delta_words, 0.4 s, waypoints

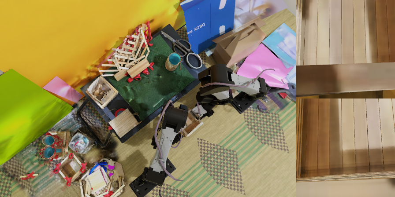R 278 1170 213, -38 82 -43, -59 13 79, 6. L 159 1166 135, 53 79 31, 63 -12 -77, 48. Camera 1184, 0 96 26, 100 0 0

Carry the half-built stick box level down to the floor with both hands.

R right 8 up 18 away 7 tipnear 1 tipleft 1 open 1 L left 14 up 12 near 11 ccw 1 close 1
